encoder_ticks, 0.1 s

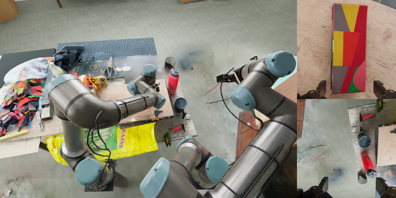R joints 44 -127 111 -94 -71 -41, 371 -366 424, 46 0 -89, 1 100 1, 87. L joints 46 -67 107 -129 -90 108, 499 9 53, -1 0 -100, 48 -88 0, 87. Camera -83 24 1046, 50 -1 -86, -2 -100 0
2553,609,3308,977,1244,1582,87,2572,1281,3266,575,1022,3275,87

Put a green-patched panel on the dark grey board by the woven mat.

2553,609,3308,977,1244,1582,88,2573,1281,3267,575,1022,3275,84
